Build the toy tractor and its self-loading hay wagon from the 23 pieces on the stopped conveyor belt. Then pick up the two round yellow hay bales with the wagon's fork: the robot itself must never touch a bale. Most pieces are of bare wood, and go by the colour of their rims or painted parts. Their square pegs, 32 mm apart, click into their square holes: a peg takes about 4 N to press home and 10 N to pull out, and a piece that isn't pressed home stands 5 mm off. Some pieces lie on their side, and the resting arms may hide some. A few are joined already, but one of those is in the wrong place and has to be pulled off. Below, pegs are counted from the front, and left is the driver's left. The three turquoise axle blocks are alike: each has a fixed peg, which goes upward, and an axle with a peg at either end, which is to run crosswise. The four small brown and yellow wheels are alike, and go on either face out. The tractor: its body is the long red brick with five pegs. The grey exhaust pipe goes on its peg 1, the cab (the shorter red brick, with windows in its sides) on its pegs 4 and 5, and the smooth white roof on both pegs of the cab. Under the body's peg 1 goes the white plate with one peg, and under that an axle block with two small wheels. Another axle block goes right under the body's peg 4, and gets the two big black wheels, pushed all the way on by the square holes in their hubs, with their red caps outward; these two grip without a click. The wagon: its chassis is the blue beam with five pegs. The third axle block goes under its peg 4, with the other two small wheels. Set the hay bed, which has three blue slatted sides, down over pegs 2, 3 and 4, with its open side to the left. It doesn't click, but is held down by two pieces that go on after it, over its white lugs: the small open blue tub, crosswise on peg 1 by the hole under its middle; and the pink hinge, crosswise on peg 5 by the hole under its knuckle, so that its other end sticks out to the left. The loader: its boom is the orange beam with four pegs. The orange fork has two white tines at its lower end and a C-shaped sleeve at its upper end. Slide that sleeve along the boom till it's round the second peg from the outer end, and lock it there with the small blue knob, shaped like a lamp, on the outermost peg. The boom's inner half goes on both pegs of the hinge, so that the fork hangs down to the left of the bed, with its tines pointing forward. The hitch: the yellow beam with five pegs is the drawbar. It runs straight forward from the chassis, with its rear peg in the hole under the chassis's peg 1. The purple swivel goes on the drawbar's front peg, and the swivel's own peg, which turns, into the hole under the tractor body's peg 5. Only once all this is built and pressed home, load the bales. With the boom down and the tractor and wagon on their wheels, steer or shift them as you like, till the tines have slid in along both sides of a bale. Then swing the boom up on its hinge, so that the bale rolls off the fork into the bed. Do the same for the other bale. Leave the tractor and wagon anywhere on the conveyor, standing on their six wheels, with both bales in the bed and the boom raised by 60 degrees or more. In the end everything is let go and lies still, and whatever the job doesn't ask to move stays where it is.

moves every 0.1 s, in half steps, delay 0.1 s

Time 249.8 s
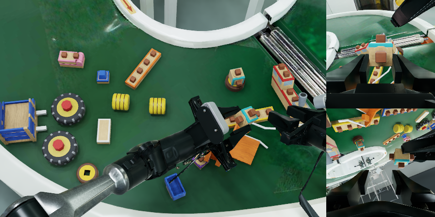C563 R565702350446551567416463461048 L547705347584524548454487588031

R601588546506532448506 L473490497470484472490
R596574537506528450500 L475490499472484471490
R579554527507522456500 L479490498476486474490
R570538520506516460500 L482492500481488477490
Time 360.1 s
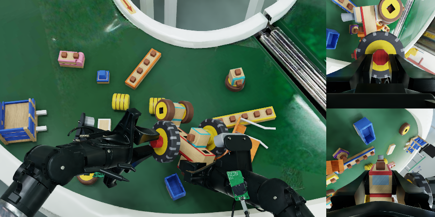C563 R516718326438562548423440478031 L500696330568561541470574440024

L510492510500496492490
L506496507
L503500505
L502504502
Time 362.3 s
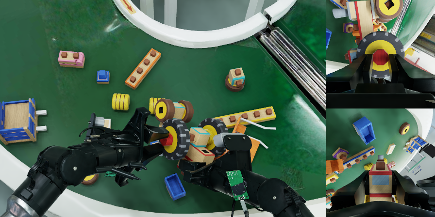C563 R516717326438562548423440478031 L505698331569559542472575440024

L498496502
L500496500
L500496500
R500500502 L500496502
R500498502 L500494502
L505496503
L507502503
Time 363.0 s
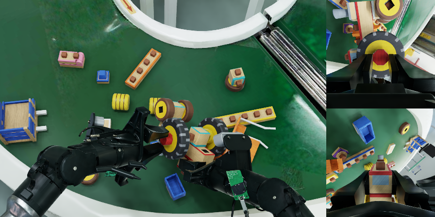C563 R516717326438562548423441477031 L505697332569559543473575440024

L511506502
R500502498 L513512503
R497502496 L513510501
R497502495 L513504501
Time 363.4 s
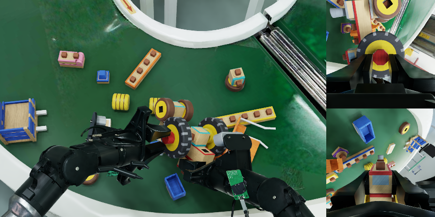C563 R516717326438562548423441478031 L506697332569558543473576441024

R494502493500498500490 L514494499
R492504489500496500490 L518488498
R492504489 L522492487498504498490
R493502493 L522500477494506501490
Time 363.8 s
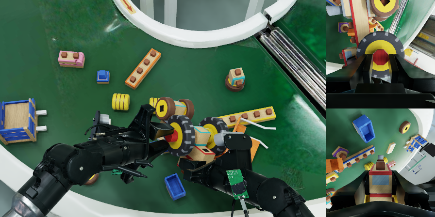C563 R516717327439562549423440478031 L508696333569558544473576441024

R489504488500494498490 L517500484496504499490
R486508482498492498490 L516496490
R483508479498490498490 L507494505500502498490
R481508475498488498490 L500494518502498498490
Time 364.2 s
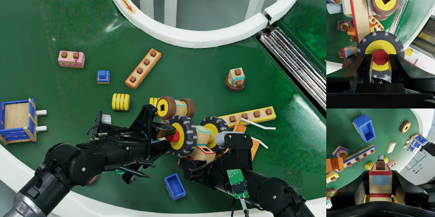C563 R517717327439562549423440479031 L508696332568558544473576441024

R481508475498488498490 L504494511502500500490
R481506477498488498490 L509494502500500500490
R479502478500490500490 L515498495497500507490
R479498480502490500490 L518504490495500515490
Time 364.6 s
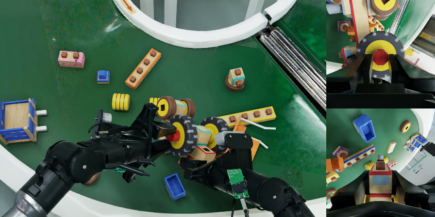C563 R517717327439562549423440479031 L509696333568559543472575440024

R458484464504482501490 L523518485492504520490
R436470446507472503490 L528536478490508520490
R429464441507468505490 L527544474490510519490
R421458433509464504490 L533546471489510515490
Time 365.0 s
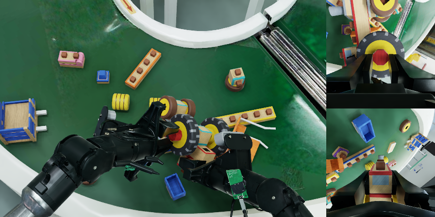C563 R516717327439562550423440480031 L509695333562565544466572440024

R411452426513460503490 L538550468489512515490
R413452426513458503490 L538550468481508508490
R418452429515458501490 L537548470476504501490
R420450431516458501490 L535548470479504498490
